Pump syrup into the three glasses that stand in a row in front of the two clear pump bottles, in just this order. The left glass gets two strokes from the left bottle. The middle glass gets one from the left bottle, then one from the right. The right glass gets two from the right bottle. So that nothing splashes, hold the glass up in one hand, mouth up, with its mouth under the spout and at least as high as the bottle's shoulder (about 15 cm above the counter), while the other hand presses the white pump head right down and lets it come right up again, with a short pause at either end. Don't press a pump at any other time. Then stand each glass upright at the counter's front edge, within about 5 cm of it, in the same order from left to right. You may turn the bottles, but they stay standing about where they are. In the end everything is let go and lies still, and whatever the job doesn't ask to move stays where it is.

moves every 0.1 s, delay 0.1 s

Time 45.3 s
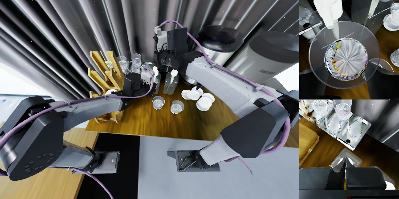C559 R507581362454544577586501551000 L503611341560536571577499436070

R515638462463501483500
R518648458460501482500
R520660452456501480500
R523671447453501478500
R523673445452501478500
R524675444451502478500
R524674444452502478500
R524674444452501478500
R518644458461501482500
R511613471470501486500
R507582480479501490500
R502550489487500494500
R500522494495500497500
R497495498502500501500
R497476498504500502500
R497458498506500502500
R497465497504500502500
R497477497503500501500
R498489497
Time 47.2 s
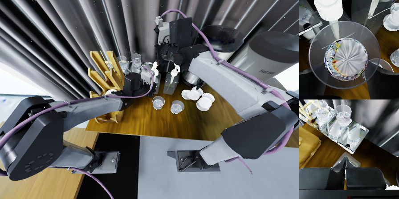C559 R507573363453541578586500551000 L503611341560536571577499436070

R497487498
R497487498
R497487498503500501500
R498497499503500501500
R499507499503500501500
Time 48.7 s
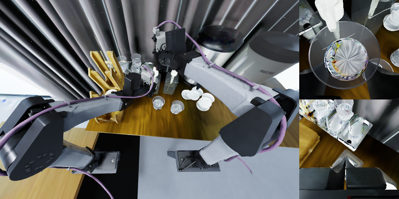C559 R506582363453544577586501552000 L503611341560536571577499436070

R521642462461502482500
R523652458459502481500
R526658452456502480500
R529670446453502478500
R529671445452502478500
R530673443451502478500
R530673443452502478500
R529673443452502478500
R523643457461502482500
R517612470470502486500
R513580479479502490500
R508550488487501494500
R505523494494501497500
R503495497501501501500
R503474498504501502500
R502458498505500503500
R503469498503500502500
R503483498
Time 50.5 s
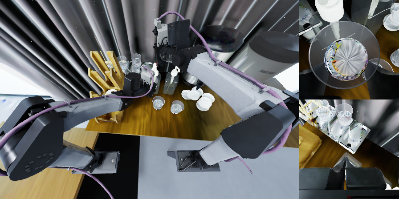C559 R506572362453540578586500552000 L503611341560536571577499436070

R502492498
R502491499
R502491499
R502491499
R502491499
R502492499
R502492499
R501492499
R500494499
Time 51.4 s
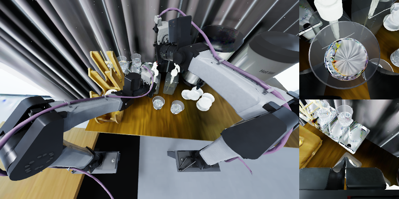C559 R506571362453540578586500552000 L503611341560536571577499436070

R500496499
hold
hold
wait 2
R505500491 L497501487
R510498482 L495502474
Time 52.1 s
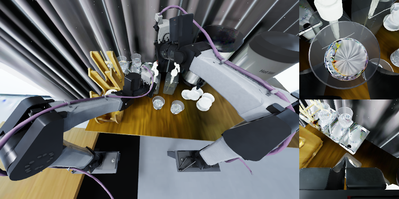C559 R506570362452539579586500552000 L503611341560536571577499436070

R514499474 L484508457500495500490
R517505472 L478510444501491500490
R513514483497501498500 L472511440501486499490
R508520494496501498500 L466515441501482498490
R504524500495501497500 L461520444500480498490
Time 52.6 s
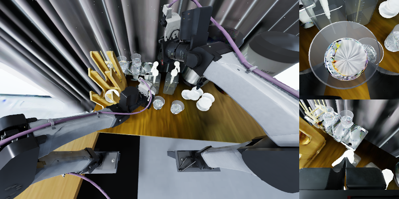C559 R510562352451534580585500552000 L498616320555537575580501440070

R504526501495501497500 L459523447500478499490
R503524502495501497500 L459523451500479499490
R503524502495501497500 L459524453501479498490
R503518502497501498500 L459525456501480498490
R503515502497500498500 L459526458501480498490
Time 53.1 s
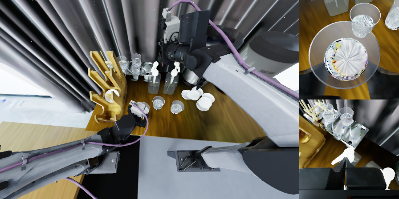C559 R511566352452537579585500552000 L488626296543538582588503452070

R501510502 L459527461501481498490
R500505503 L458529463502481498490
R499504502 L463529478502483497490
R499504502 L469528491503485497490
R499504502 L474523500503487499490
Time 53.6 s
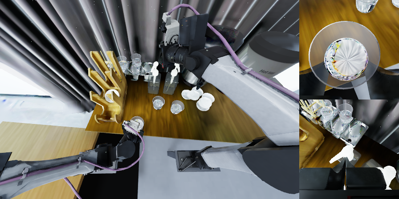C559 R511568352452538579586500552000 L481635282536537586592501461070

R499502501 L476521500502491502490
L479512501502493502490
L480508500501495502490
L481506499501495502490
L481506499501495502490
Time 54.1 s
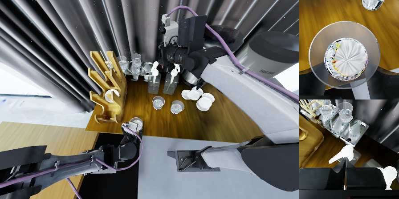C559 R511569353452539579586500552000 L480639282532536588594499466070

L481505500502495502490
L482505500502496502490
L486503500502496502490
L492501500
L496500500
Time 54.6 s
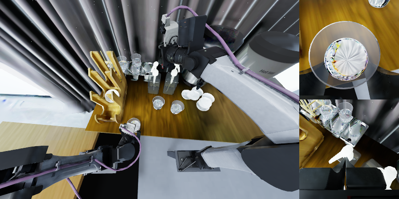C559 R511569353452539579586500552000 L476640282528535589595502470070

L497500500
L498501500
hold
hold
hold
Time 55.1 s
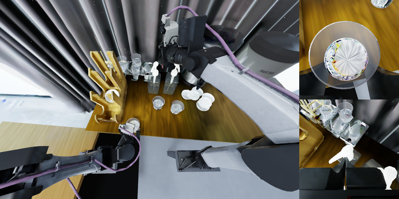C559 R511569352452539579585500552000 L475640282527535590596502471070

hold
L501502500
L501503500
L500504500499501501518
L499504499499501501518
L499503499499501501514
L499504499
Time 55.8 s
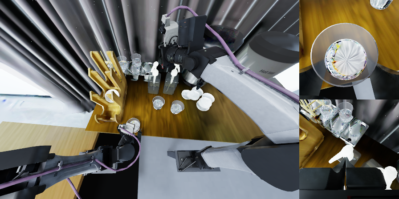C559 R511569352452539579585500552000 L475640282527534590596500471086

L498504499
L498504499
L496504491
L495503483
L495494477
L494490475
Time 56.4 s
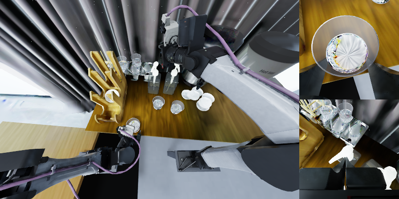C559 R511568353452539579585500552000 L473641278527536589595505469086

L499470482500499494500
L505453489500498491500
L514436494500497486500
L518429496500497485500
L525439509500499487500
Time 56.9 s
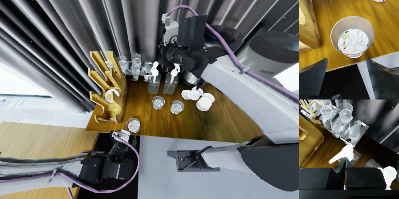C559 R511568353452539579585500552000 L469629272525538589594511468086

L533449520500500489500
L538470535501504498500
L543490541501508506500
L546504544500512512500
L549508543499514513500
